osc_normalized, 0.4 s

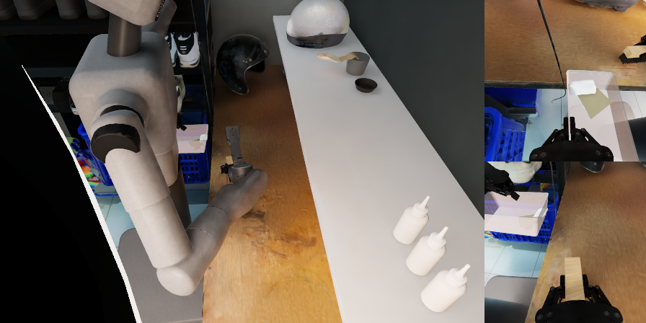R 239 92 65, -5 82 -57, 100 6 0, 28. L 73 334 71, 72 -19 -66, -11 -98 15, 3. Camera 160 -720 873, 10 71 -69, 99 -14 0

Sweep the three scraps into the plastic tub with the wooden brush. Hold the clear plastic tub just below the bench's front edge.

[0.071, -0.108, -0.094, 0.000, 0.000, 0.000, 1.00, 0.352, -0.031, -0.005, -0.001, -0.001, 0.004, 1.00]
